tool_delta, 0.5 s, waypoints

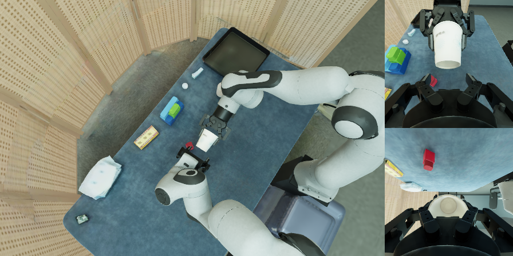R 67 1081 275, -50 42 -75, 83 0 -55, 66. L 27 1109 212, 40 70 59, 83 0 -56, 85. Camera 1262, 0 96 29, 100 0 0

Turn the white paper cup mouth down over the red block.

R500500500 L525501528501501499500
